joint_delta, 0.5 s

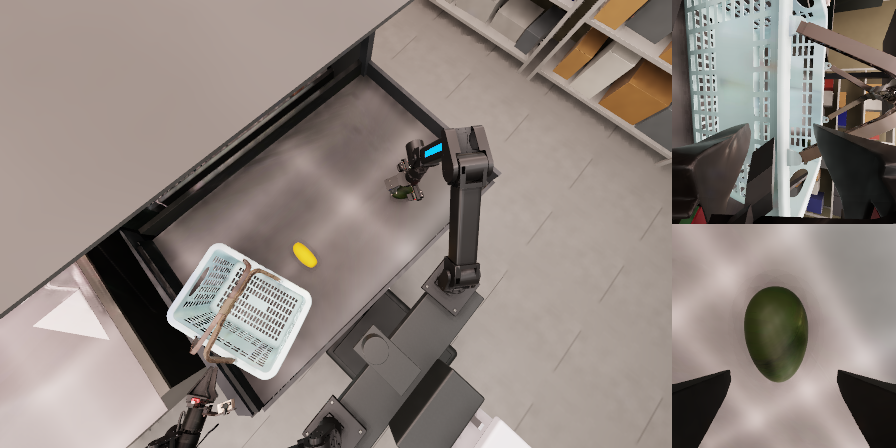R joints -42 149 78 -20 0 -98, 280 -505 105, -2 0 -100, -84 55 2, 79. L joints 50 160 101 -73 64 -127, 335 421 206, 51 -80 -33, 9 -33 94, 54. Camera 230 -29 1079, 16 -17 -97, -74 -68 0

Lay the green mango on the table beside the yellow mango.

R485502511493490465501 L500500500500500500499
